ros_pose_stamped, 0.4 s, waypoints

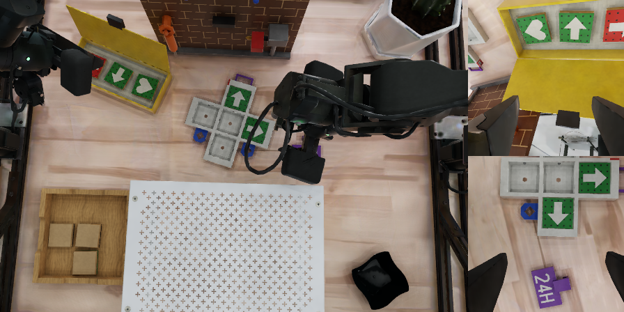R 24 -107 127, 5 36 -93, 97 -22 -4, 75. L 137 251 157, 33 -44 -84, 51 83 -23, 53. Camera -116 -12 742, 14 0 -99, 3 -100 0
right_pose: {position: {x: 0.0238, y: -0.1071, z: 0.1265}, orientation: {x: -0.771, y: -0.609, z: -0.134, w: 0.129}}
right_gripper: {position: 0.0748}
left_pose: {position: {x: 0.1368, y: 0.2512, z: 0.1566}, orientation: {x: 0.231, y: 0.931, z: -0.180, w: 0.219}}
left_gripper: {position: 0.0530}

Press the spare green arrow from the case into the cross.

right_pose: {position: {x: 0.0182, y: -0.1257, z: 0.1518}, orientation: {x: -0.763, y: -0.608, z: -0.155, w: 0.157}}
right_gripper: {position: 0.0762}
left_pose: {position: {x: 0.1467, y: 0.2446, z: 0.0565}, orientation: {x: 0.232, y: 0.967, z: -0.026, w: 0.099}}
left_gripper: {position: 0.0527}
